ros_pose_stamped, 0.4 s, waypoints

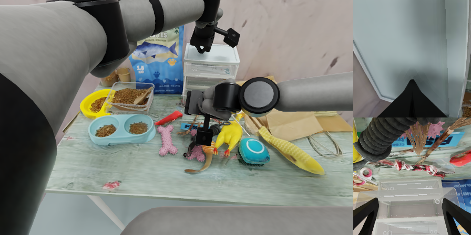R 470 -29 103, 64 -8 -77, 17 98 4, 78. L 678 -25 193, 44 -2 -90, -85 30 -42, 0. Base. Camera 65 61 478, 70 0 -72, 0 -100 0
right_pose: {position: {x: 0.4699, y: -0.0293, z: 0.1026}, orientation: {x: 0.087, y: 0.936, z: -0.009, w: 0.342}}
right_gripper: {position: 0.0780}
left_pose: {position: {x: 0.6783, y: -0.0250, z: 0.1929}, orientation: {x: -0.573, y: 0.788, z: -0.141, w: 0.176}}
left_gripper: {position: 0.0000}
base: {forward: 0.0000, left: 0.0000, turn_left: 0.000}

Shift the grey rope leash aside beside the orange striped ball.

right_pose: {position: {x: 0.4413, y: -0.0334, z: 0.1139}, orientation: {x: 0.252, y: 0.935, z: 0.019, w: 0.250}}
right_gripper: {position: 0.0643}
left_pose: {position: {x: 0.6220, y: 0.0019, z: 0.2112}, orientation: {x: -0.575, y: 0.789, z: -0.136, w: 0.171}}
left_gripper: {position: 0.0128}
base: {forward: 0.0000, left: 0.0000, turn_left: -0.001}
